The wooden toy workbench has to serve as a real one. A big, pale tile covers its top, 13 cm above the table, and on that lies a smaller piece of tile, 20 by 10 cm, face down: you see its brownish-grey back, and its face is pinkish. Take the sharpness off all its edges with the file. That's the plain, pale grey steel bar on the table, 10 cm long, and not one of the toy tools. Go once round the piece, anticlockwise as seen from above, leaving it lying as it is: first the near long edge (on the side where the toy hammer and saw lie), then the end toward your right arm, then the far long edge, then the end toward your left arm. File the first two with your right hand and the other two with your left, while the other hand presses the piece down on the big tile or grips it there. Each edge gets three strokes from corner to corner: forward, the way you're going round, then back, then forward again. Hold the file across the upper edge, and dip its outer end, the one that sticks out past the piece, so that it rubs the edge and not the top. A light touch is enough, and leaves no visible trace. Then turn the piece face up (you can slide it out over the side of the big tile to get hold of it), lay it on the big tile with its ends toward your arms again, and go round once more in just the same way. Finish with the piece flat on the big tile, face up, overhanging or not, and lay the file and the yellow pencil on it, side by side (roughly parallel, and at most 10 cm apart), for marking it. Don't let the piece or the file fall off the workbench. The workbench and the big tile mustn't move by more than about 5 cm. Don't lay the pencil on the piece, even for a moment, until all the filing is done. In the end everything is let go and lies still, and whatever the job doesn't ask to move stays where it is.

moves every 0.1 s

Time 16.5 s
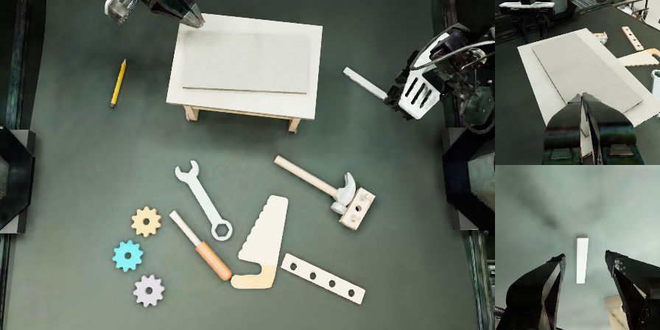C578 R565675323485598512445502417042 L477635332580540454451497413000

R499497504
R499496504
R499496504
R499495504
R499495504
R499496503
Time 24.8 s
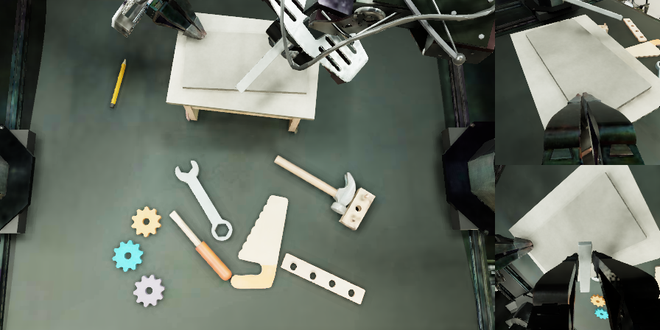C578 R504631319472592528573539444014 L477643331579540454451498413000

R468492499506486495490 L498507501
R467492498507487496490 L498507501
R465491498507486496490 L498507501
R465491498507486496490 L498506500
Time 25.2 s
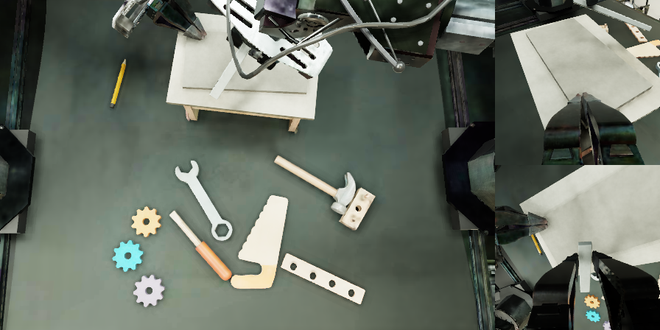C578 R493630318473592530583538459014 L477644331580539454451498413000

R469490498506489497490 L498506501
R475490499505491499490 L498504501
R479491498505492500490 L498504501
R483491498504493500490 L498505501
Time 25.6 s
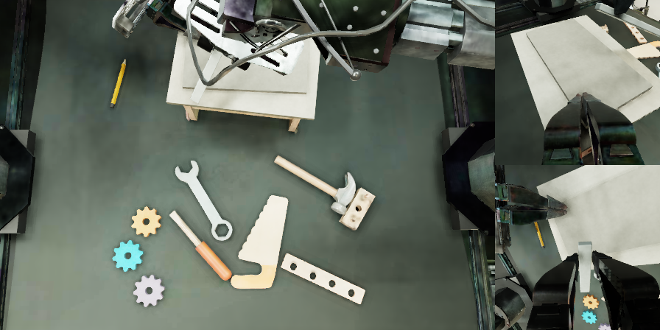C578 R485629317473591531588537469014 L477644331580539454451498413000

R486491499504494500490 L498504501
R489492499503495500490 L499504501
R490492499503496500490 L499504501
R490492499503496500490 L499503501
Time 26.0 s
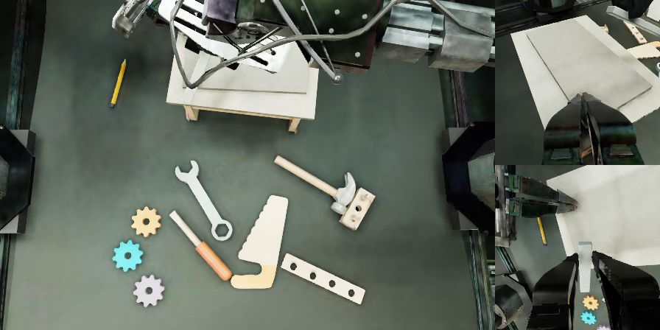C578 R481629316473591532589536473014 L477644331580539454451498413000

R489491498503495501490 L499504500
R491492498503496501490 L499504500
R494492499502497501490 L499503501
R496492498502497501490 L499504500
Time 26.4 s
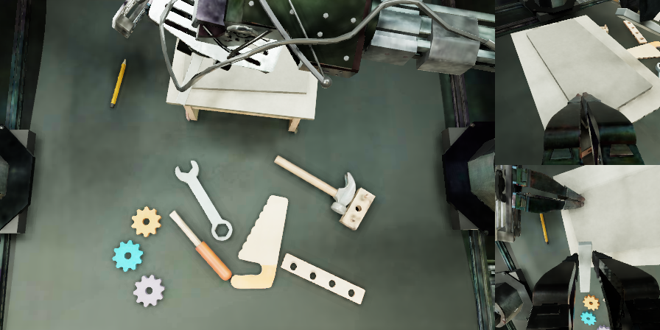C578 R479628316472590532590536476014 L477644331580539454451498413000

R498492499502498501490 L499504500
R499493500 L499504500
R498493499 L499504500
R498493499 L499504500
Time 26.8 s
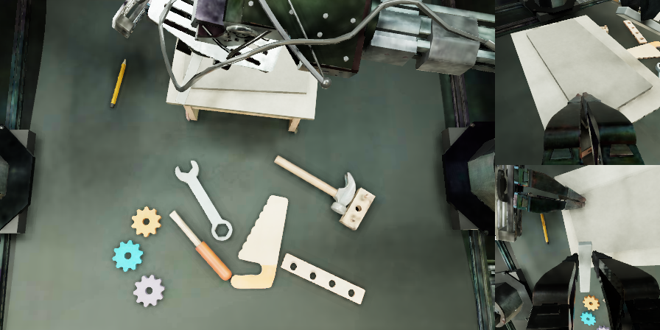C578 R479628316472590533590537477014 L477644331580539454451498413000

R498493499 L499504501
R499495499 L498504501
R500496500 L499504500
R501497501 L499504500
R501497500 L499504500
R501498500 L499504500
R501498500 L499504500
R501498500 L499504501
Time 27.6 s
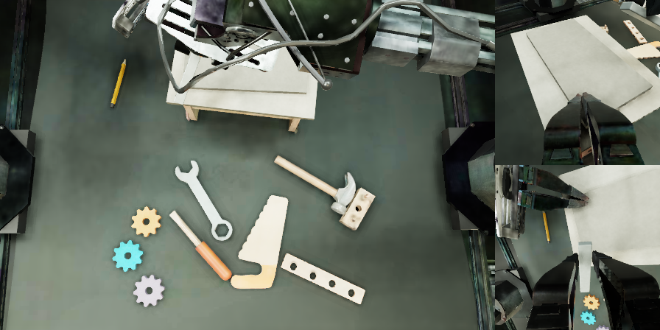C578 R478627316471590533590537478014 L477644331580539454451498413000

L499504501
L498504501
L499503500
L499504501
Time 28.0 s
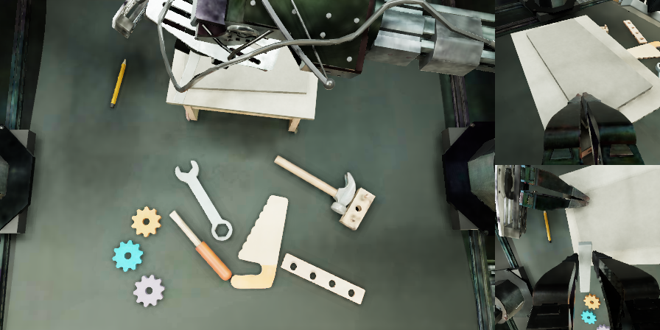C578 R478626316471590534590538478014 L477644331580539454451498413000

L499504500
L499504500
R499507512 L499504501
R499512525500501500490 L499504500
R500524526 L499504501
R500536523499503499490 L499504500
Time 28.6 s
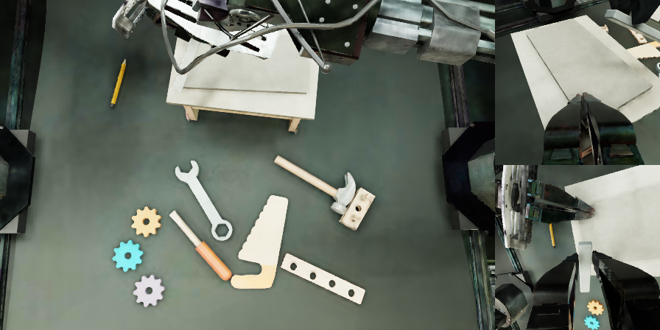C578 R478628321469589534589540478014 L477644331580539454451498413000

R500541514499504497490 L499504500
R500540509498505495490 L499504500
R508530505498504495490 L498504501
R515519503499503497490 L499504500
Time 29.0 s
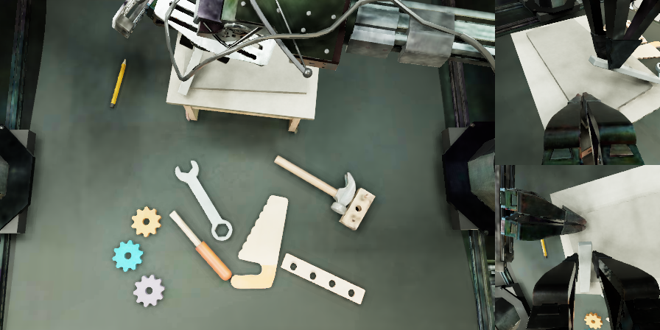C578 R479638323473590534590537475014 L477644331580539454451498413000

R523512503 L499504500
R528505503 L499503500
R537504504 L499504500
R542504504501502499490 L499504500
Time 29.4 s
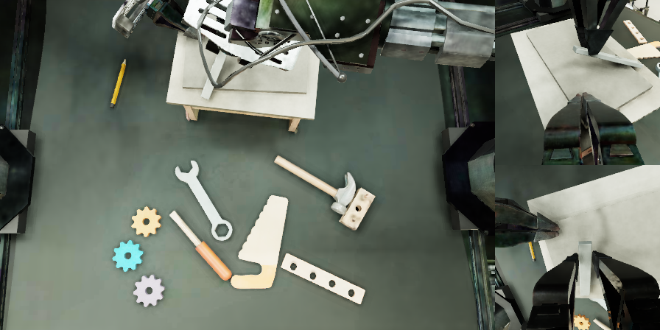C578 R488639323473590534590536475014 L477644331580539454451498413000

R545504504501502499490 L499504500
R545504503501503499490 L499504500
R536505503501503498490 L499504500
R536507502 L499504500
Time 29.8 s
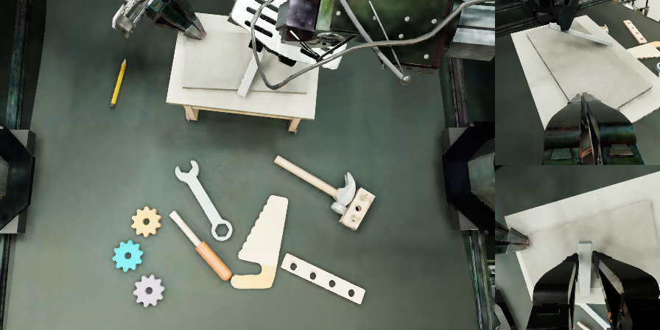C578 R502639324474589536590537475014 L477644331580539454451498413000

R539507500 L498504501
R534507501 L499504500
R535508501 L499504500
R538509500 L499504500
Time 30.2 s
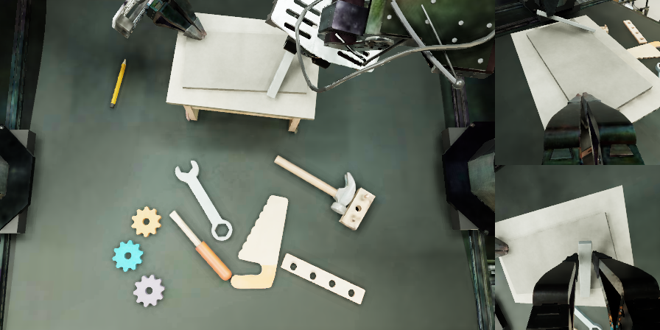C578 R514639323473589537589537474014 L477644331580539454451498413000

R538509500 L498504501
R534508501500501498490 L499504500
R528509500 L499504501
R523510500 L498504501
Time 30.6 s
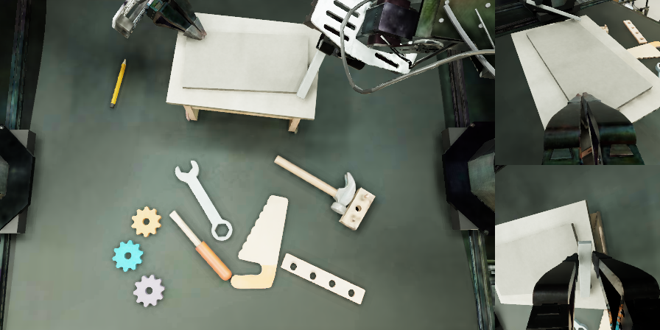C578 R525639323473589538589538474014 L477644331580539454451498413000

R507509502500501497490 L499504500
R493508503500502497490 L499504501
R480508503500502497490 L499504500
R471507502500501497490 L499504500
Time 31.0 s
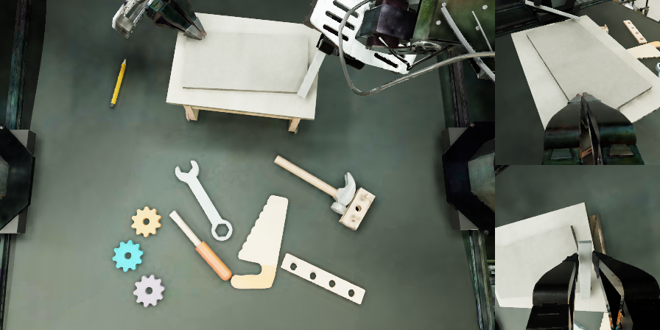C578 R523639324474588539589537474014 L477644331580539454451498413000

R463506502501501497490 L499504500
R458504503501501498490 L499504500
R469504502 L499504501
R469505503501502498490 L499504500
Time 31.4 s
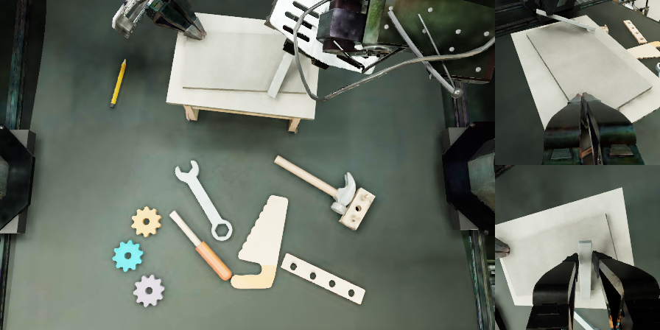C578 R512638324475588541589537474014 L477644331580539454451498413000

R463505504501502497490 L498504501
R462505502501501497490 L498504501
R461505502 L499504500
R459506504501502499490 L499504500
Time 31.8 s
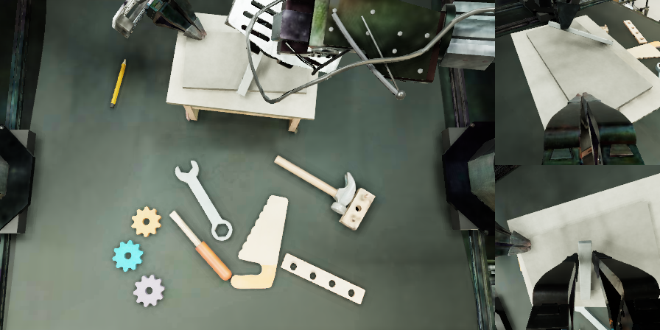C578 R499638324477587542590536474014 L477644331580539454451498413000

R463507504 L499504500
R461506503 L499504500
R460506504501501498490 L499504500
R470506503 L499503500
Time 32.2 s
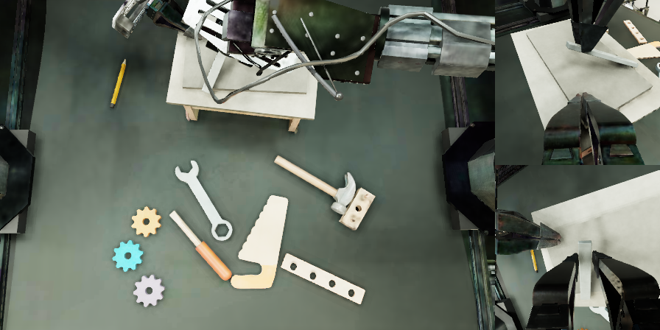C578 R486638325477587544589537474014 L477644331580539454451498413000

R474506502 L498504501
R472505503 L499504500
R472505503 L498504501
R475506502 L499504500
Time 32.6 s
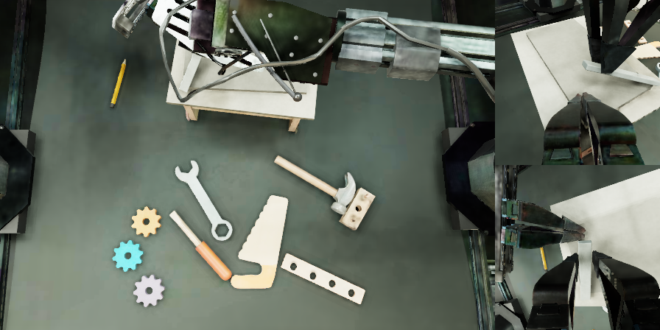C578 R478638325478587545589537474014 L477644331580539454451498413000

R492506500 L499504500
R507506500500501499490 L499504500
R520507500 L499504500
R529504500501501498490 L499504500
